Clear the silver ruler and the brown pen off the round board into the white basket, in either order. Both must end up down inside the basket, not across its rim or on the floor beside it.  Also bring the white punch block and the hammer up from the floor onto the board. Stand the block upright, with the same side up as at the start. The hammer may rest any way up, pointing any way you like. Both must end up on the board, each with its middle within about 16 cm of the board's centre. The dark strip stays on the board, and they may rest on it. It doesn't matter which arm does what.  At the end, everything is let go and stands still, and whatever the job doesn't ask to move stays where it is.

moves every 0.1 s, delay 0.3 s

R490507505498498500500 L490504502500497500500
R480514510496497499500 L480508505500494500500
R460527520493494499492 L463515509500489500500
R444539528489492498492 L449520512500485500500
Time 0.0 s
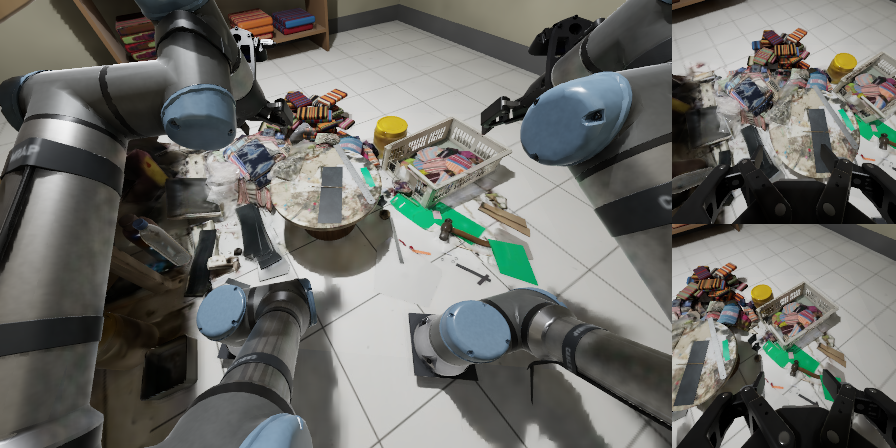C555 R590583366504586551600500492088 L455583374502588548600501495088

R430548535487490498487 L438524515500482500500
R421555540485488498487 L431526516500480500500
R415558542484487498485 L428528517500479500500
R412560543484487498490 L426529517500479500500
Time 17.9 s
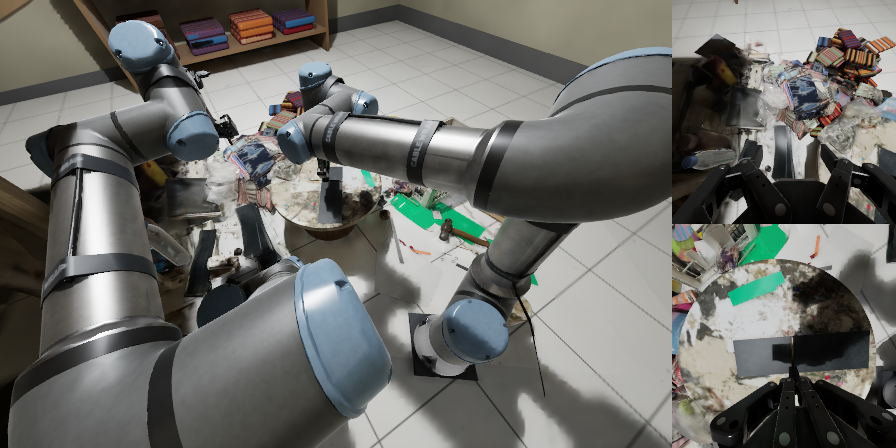C555 R486638387500600500493500400003 L411601384481588544592501539088

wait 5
R510500507500498500497
R520500514500496500497
R539500528500493500497
R556499540500490500497
R570499551500487500497
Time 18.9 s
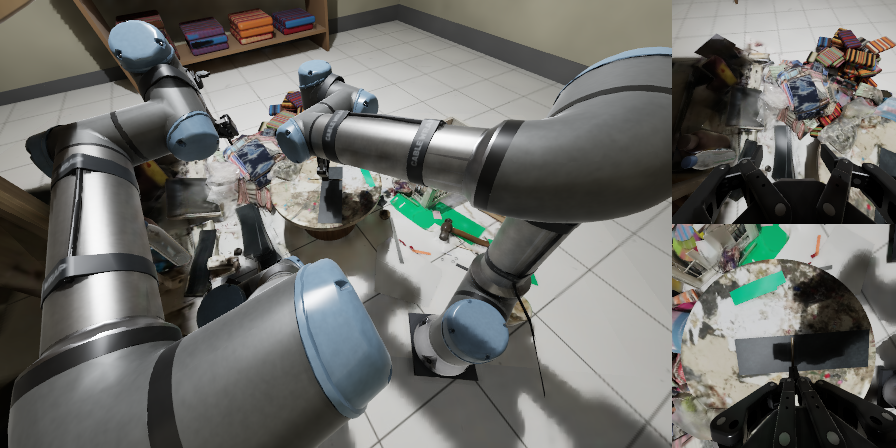C555 R487637388500600500493500400003 L411601384481588544592501539088

R579500557499485500497
R584501561499484500497
R587501563499483500497
R589501564500483500497
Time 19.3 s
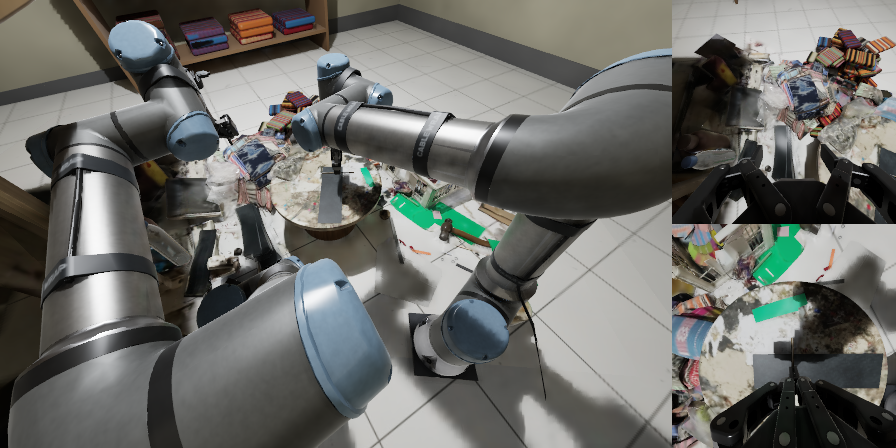C555 R498636397500600500501500400003 L411601384481588544592501539088

R590501565500483500497
R590501565500483500497
R590501565500483500497
R590503565500483500497
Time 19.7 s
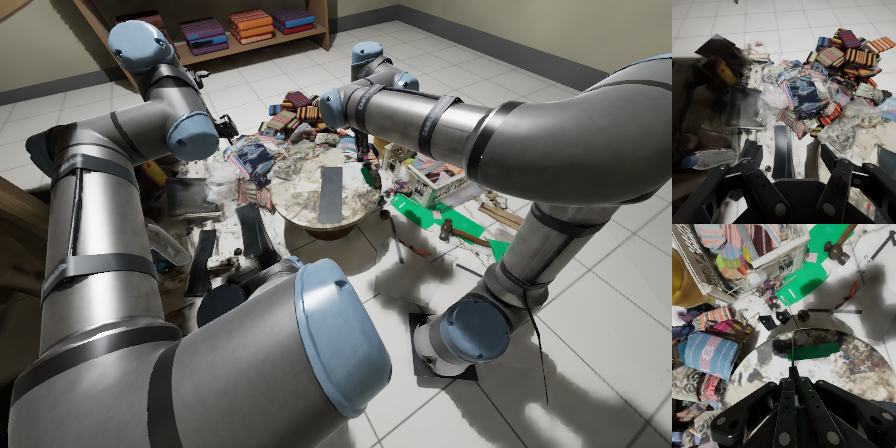C555 R518636411500600500515500401003 L411601384481588544592501539088

R590506564500483500497
R590511564499483500497
R590515564499483500497
R589523563499483500497
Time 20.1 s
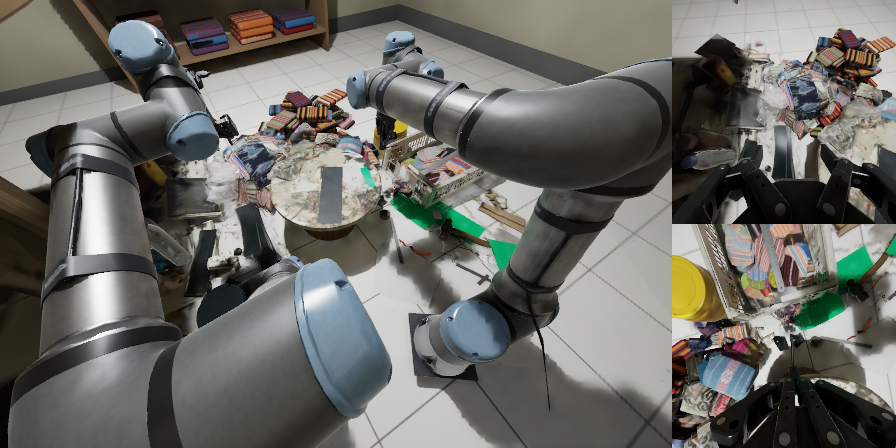C555 R537636425500600500527500404003 L411601384481588544592501539088

R587529562500483500497
R583541559500486500497
R579551556500490500497
R570566549500494500497
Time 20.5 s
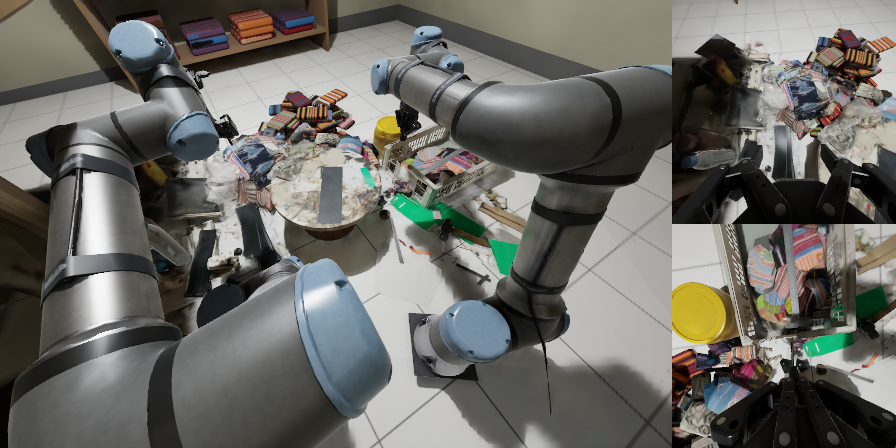C555 R558638441500600500541500409003 L411601384481588544592501539088

R561578543500496500497
R546591532
R534600523
R522598514
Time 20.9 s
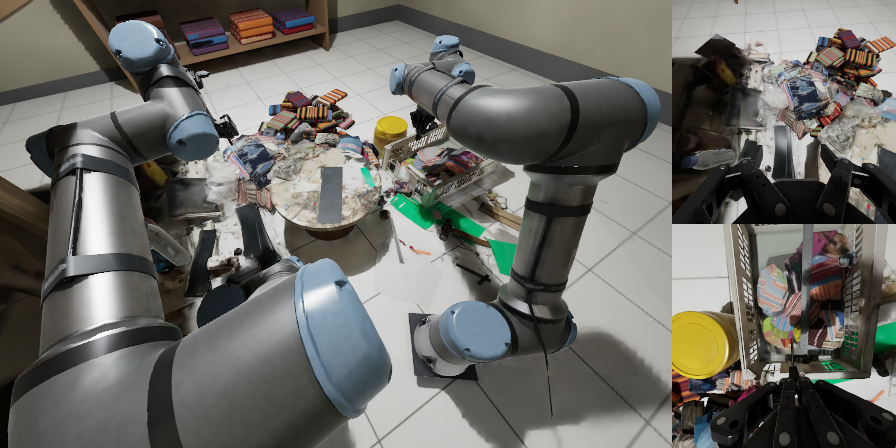C555 R580650456500600500551500414003 L411601384481588544592501539088

R513594507
R507577502
R504561500
R502542499499501500520
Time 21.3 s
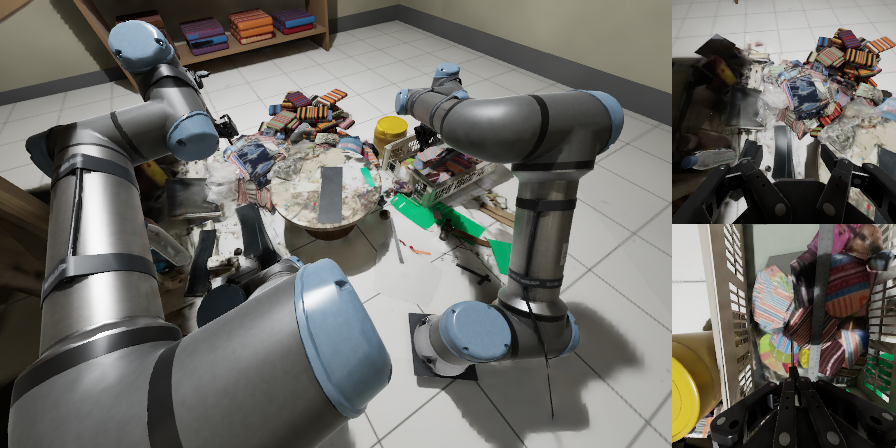C555 R589672463500600500552500415003 L411601384481588544592501539088

R502527498499501500520
R501516498499501500520
R501510498499500500520
R501507498499500500515
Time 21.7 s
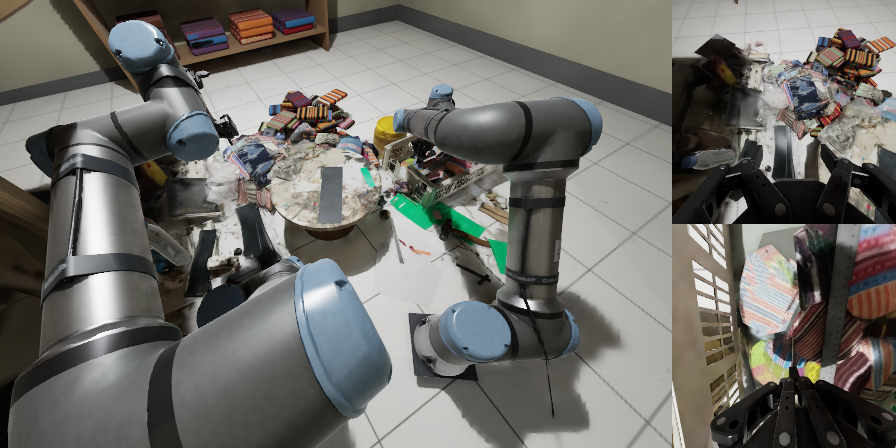C555 R590687464500600500552500415003 L411601384481588544592501539088

R501505498
R501504499
R501503499
R501503499
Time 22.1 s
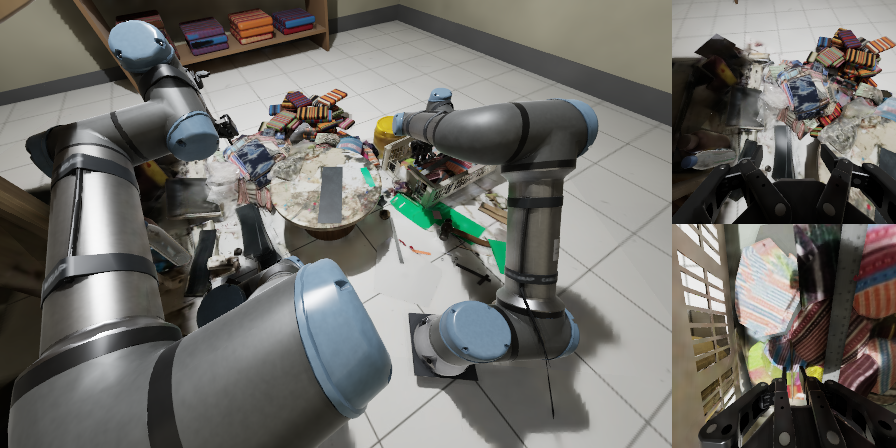C555 R590689463500600500552500414023 L411601384481588544592501539088

R501503499
R501503499
R501503499
R501502499
R501502499
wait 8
R500487500
R500475500
R500453498
R501432497
R506425479
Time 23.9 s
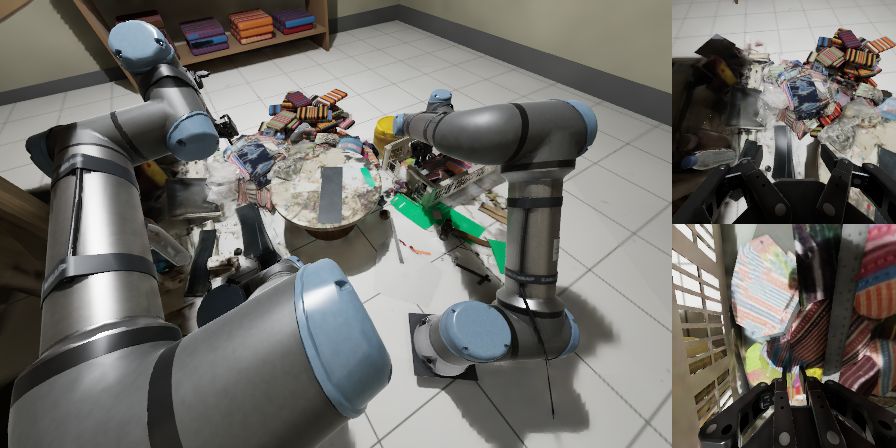C555 R590690463500600499552499414023 L411601384481588544592501539088

R510423461
R516433439501508500506
R521445420501516500506
R524459408501524500512
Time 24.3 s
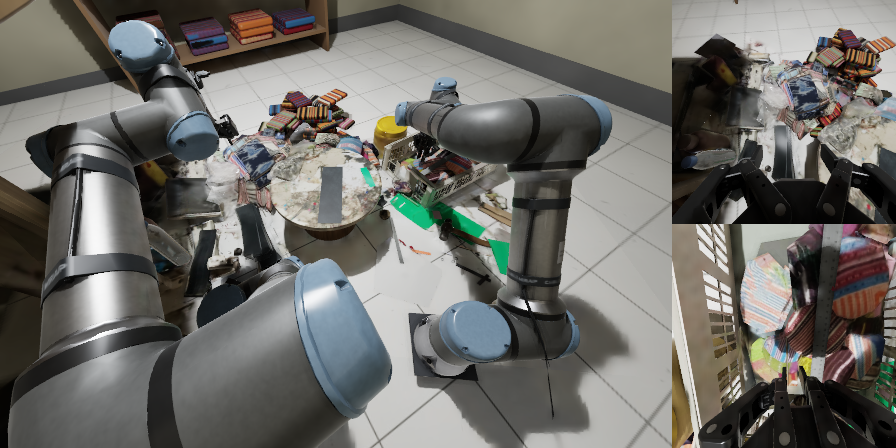C555 R590680462500600499552499414023 L411601384481588544592501539088

R526469400501530500512
R527478396501533500515
R527485394500535500512
R527491393500536500515
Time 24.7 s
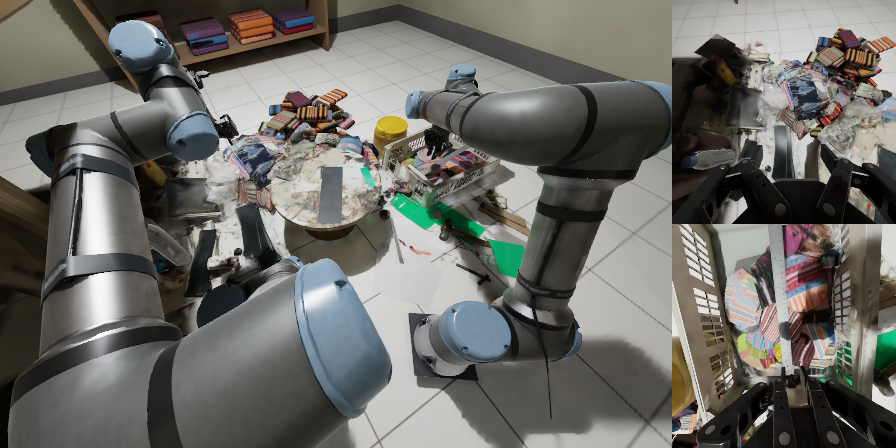C555 R595664444500600499542499409027 L411601384481588544592501539088

R527496392500537500512
R527503392500537500515
R527508392501537500512
R527520395501537500513
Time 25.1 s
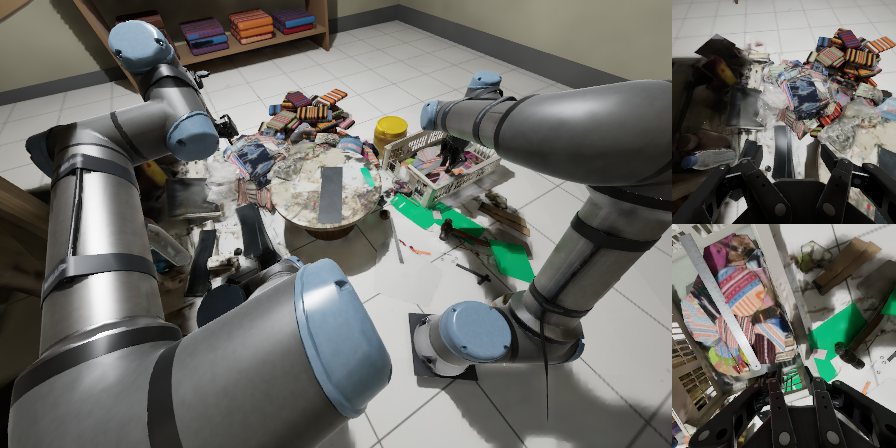C555 R601660419500600499515499401039 L411601384481588544592501539088

R526530398501537500510
R522547412500536500507
R519560425500534500500
R513560447500529500500
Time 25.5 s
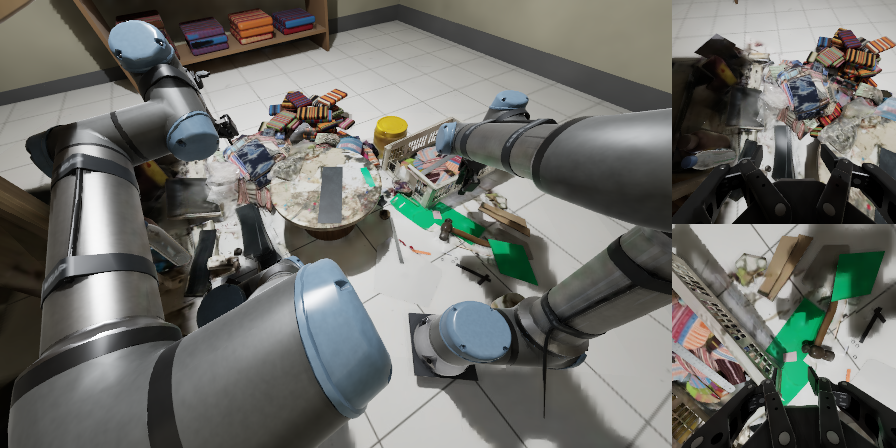C555 R608662393500600499484499401051 L411601384481588544592501539088

R508556465500524500500
R505540480500516500500
R502525489500510500500
R501513495500505500500
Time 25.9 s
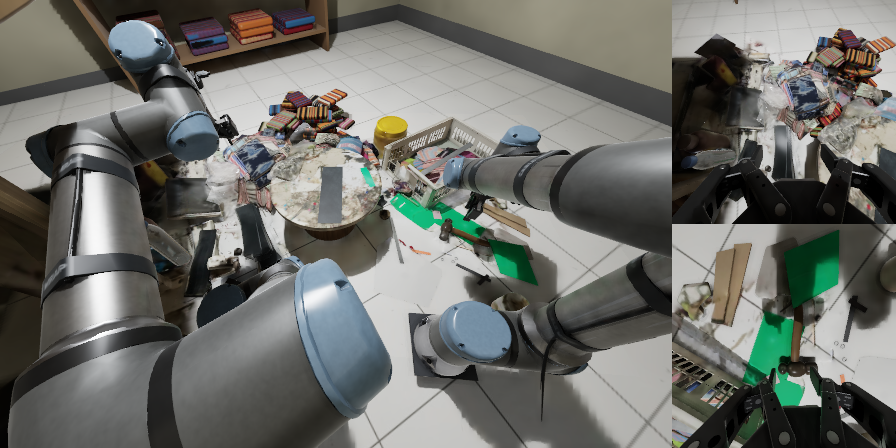C555 R612672376500600500460499408056 L411601384481588544592501539088

R501506498
R501503499
hold
hold
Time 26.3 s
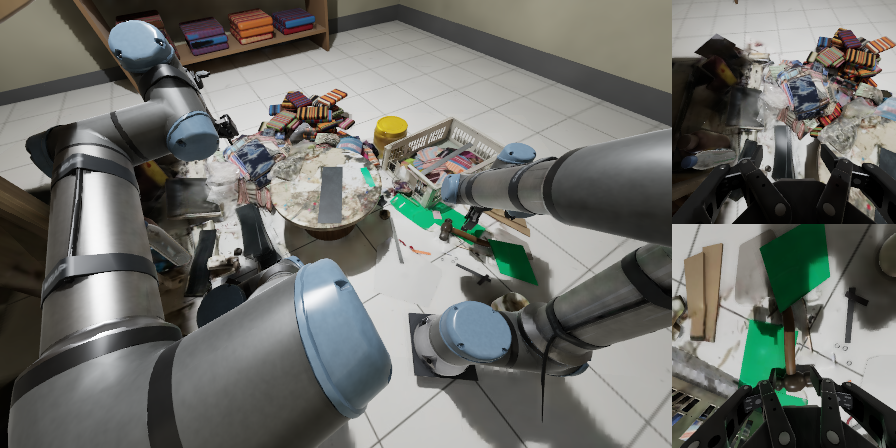C555 R613682371499600500448499415056 L411601384481588544592501539088

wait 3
R501507500500498500500
R502515500500496500500
R502524500500496500500
R502530500
R501532500
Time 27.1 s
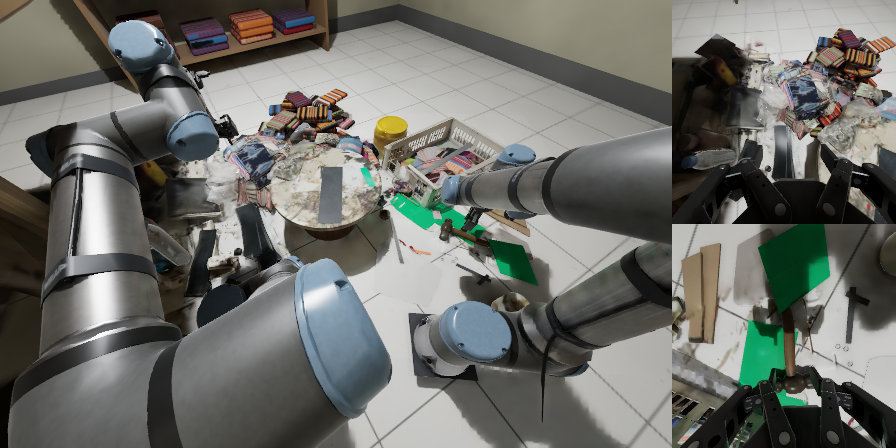C555 R614683370499600500448499415056 L411601384481588544592501539088

R500533500
R500529500
R500525500
R500518500
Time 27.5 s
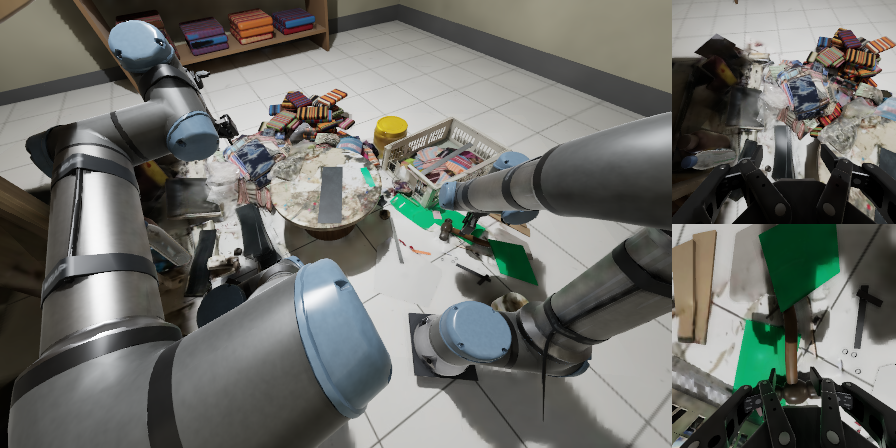C555 R614689370499600500450499413056 L411601384481588544592501539088

R500513500
R500508500500500500460
R500505500500500500460
R500503500500500500460
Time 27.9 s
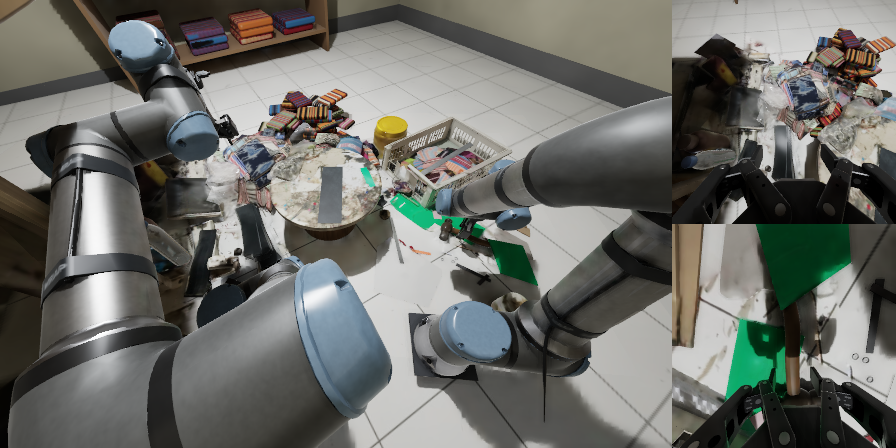C555 R614696370499600500450499413056 L411601384481588544592501539088

hold
R500500500500500500460
R500500500500500500466
R500499500500500500474
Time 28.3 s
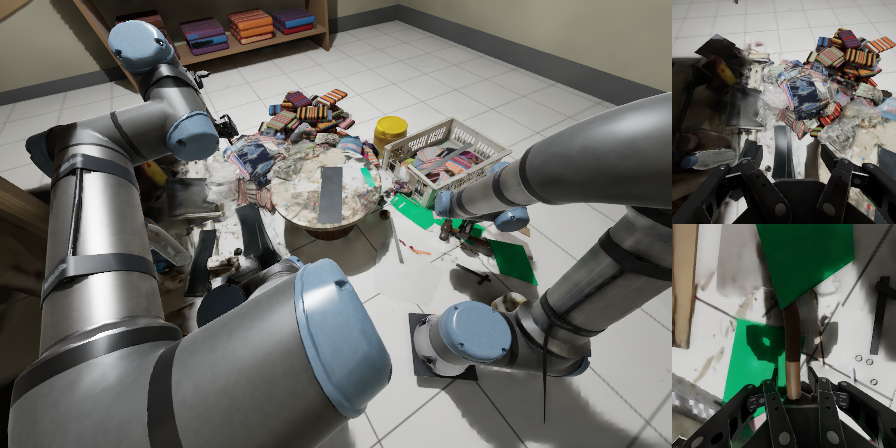C555 R614697370499600500450499413049 L411601384481588544592501539088

R500499500500500500474
R500495500500500500474
R500491500
R500481500
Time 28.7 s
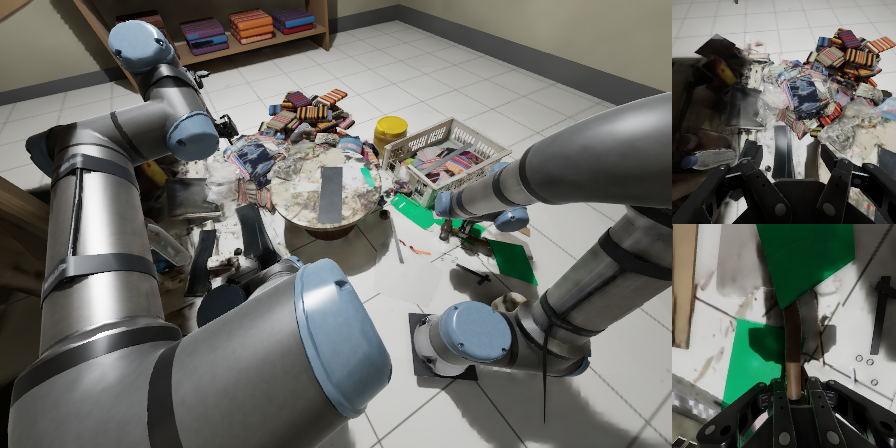C555 R614697370499600500450499413026 L411601384481588544592501539088

R500472501
R500471502
R500473502
R500481502
R500487502
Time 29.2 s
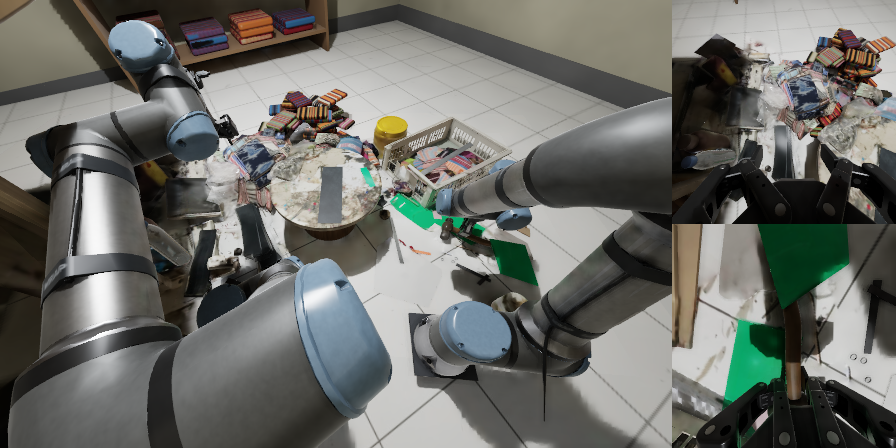C555 R614694370499600499450499413026 L411601384481588544592501539088

R500492502
R500495502
R500496503
R500497503
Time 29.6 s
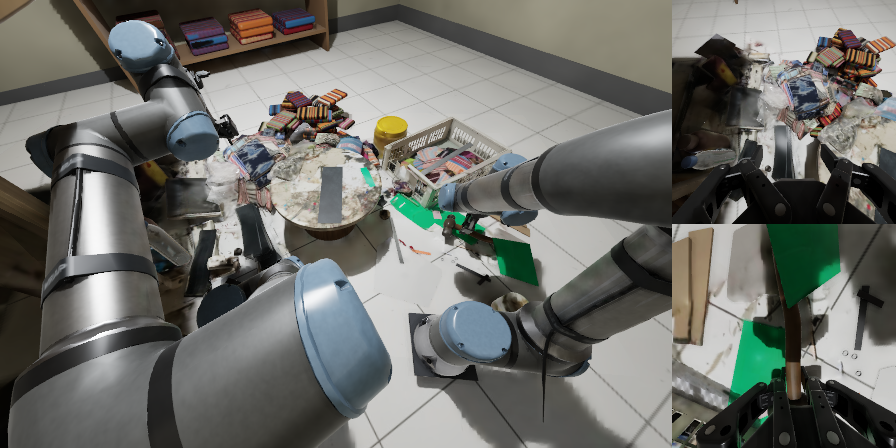C555 R614690370499600499450499413026 L411601384481588544592501539088

R500497502
R500498502
R500498502
R500498502
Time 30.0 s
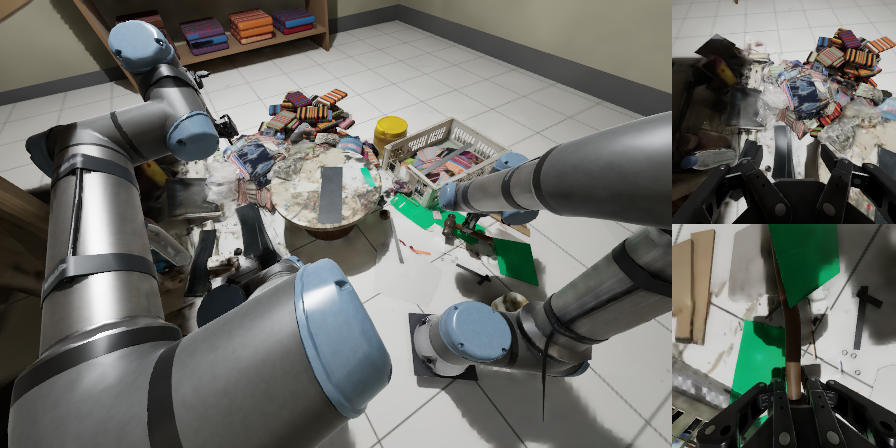C555 R614689370499600499450499413026 L411601384481588544592501539088

R500499502
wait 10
R488499502
R477498505
R457495510
R440492514
R434480515
R433467515500501500490
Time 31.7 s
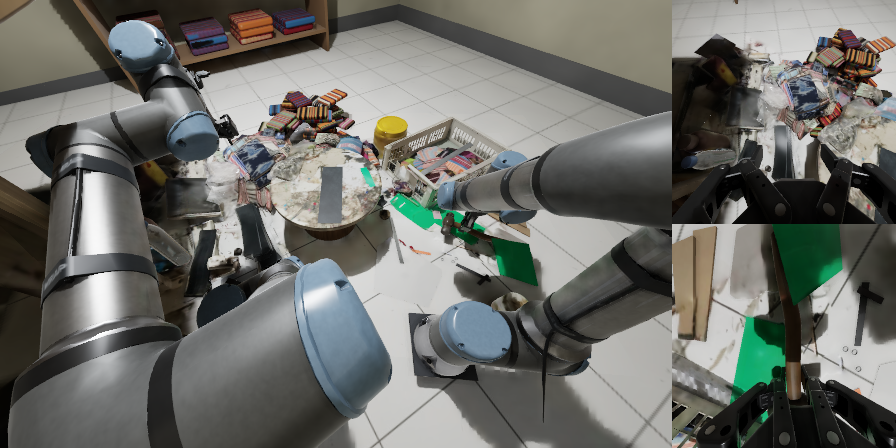C555 R612688372499600500450500413026 L411601384481588544592501539088

R446443512500505500490
R458422510500508500490
R466406508500511500490
R471397507500513500490
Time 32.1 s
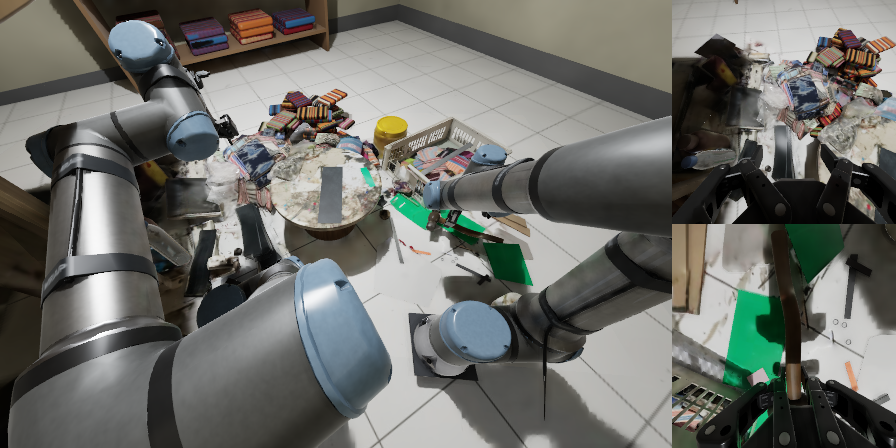C555 R597684375499600500450499413026 L411601384481588544592501539088

R459400510500514500490
R446405514500514500490
R429421519500515499490
R415434523500515499490
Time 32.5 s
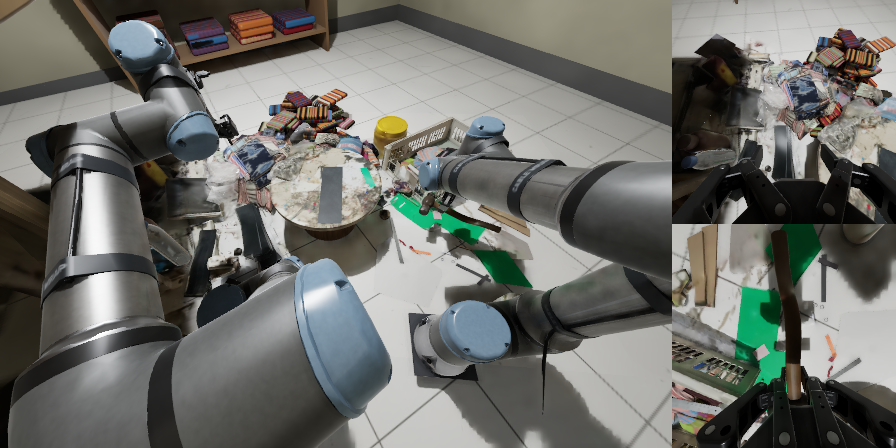C555 R588664378499600500443499418026 L411601384481588544592501539088

R405450526500515499490
R397463528500515500490
R393475530500515500490
R390484530500515500490
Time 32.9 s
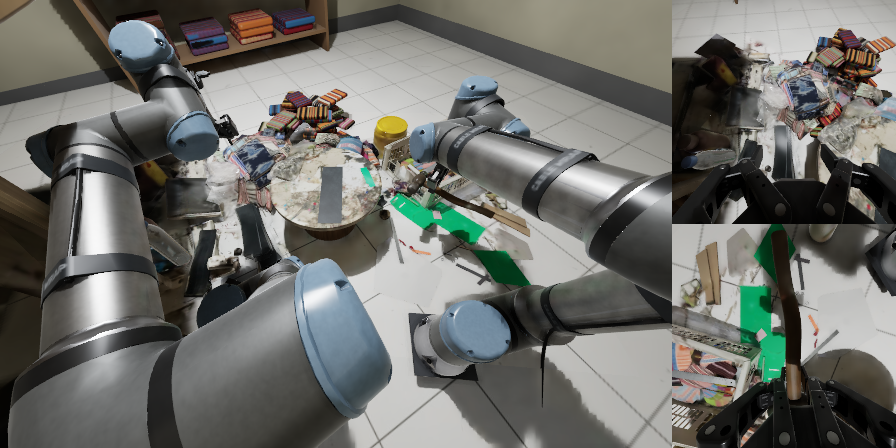C555 R572644383500600500434500425026 L411601384481588544592501539088

R389490531500515500490
R388494531500514500490
R388498532500514500490
R387500532500514500490
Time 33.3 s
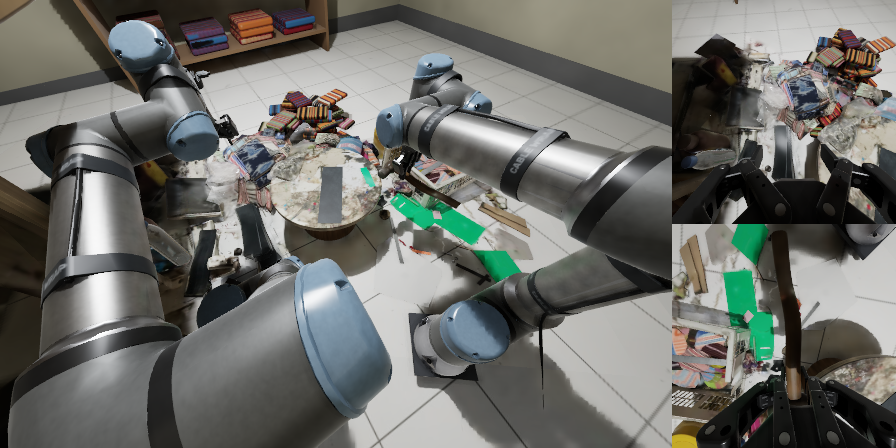C555 R547636390500600500425500434026 L411601384481588544592501539088

R391504531500512500490
R394508530500510500490
R412514524499507500490
R429519519499504500490
